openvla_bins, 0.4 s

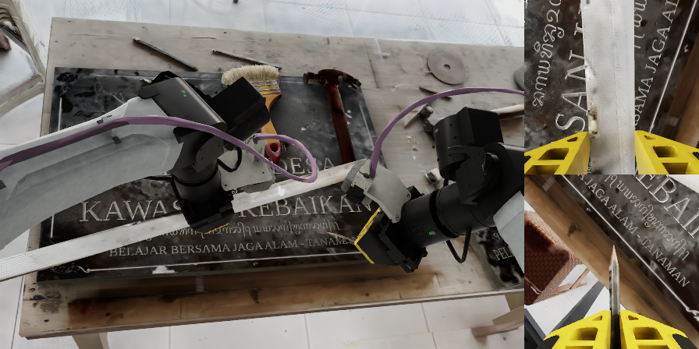R 139 90 638, -53 35 77, 51 -59 62, 5. L -80 49 690, 2 45 89, 42 81 -42, 29. Camera 719, 22 -50 -84

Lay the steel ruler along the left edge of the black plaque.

54 149 127 149 77 97 0 86 96 135 139 95 83 0
